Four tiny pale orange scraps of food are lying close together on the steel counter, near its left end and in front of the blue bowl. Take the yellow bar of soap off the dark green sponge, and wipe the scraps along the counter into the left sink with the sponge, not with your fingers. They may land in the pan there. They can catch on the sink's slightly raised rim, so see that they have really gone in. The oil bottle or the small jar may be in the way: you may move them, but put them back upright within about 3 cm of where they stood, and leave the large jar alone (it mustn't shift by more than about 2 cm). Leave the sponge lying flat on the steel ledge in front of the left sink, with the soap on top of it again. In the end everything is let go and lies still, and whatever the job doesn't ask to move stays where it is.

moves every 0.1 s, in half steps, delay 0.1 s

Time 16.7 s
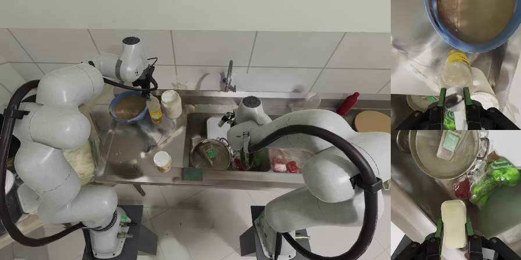C559 R549752379499600501558500582035e584614292 L434725436500600500496500600030e398622326

R514492500 L499502494
R512492502 L499502494
R508494501 L499502494
R502496502 L499502494
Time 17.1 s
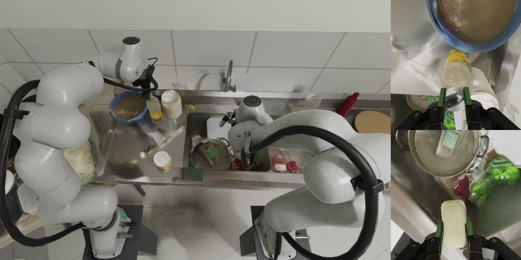C559 R550751378500600500557500582035e585614291 L434725436500600500496500600030e398622326

L499502494
L499502494
L499502494
L499502494
L499502494
L499502494
L499502496
L499502496
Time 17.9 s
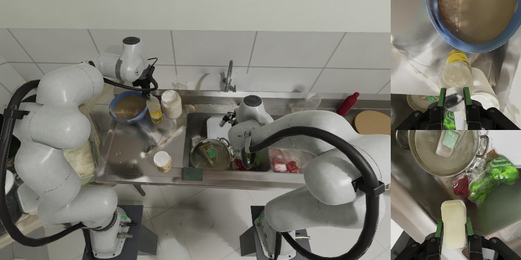C559 R551750378500600500556500583035e585614290 L434725435500600500496500600030e398622326

L499502496
L499502496
L501502496
L501502496
L501502496
L499502496
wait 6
L500502500500500498540
L500502500500500498540
L500502500500500498540
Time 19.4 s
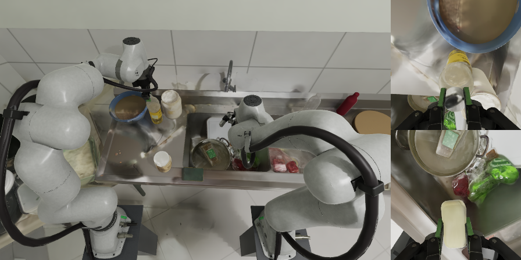C559 R551751379500600500556500583035e585614291 L434725435500600500496500600035e398622326

L501498504500500498540
L504490511502500498536
L506486515504500499523
L506486513502500498510
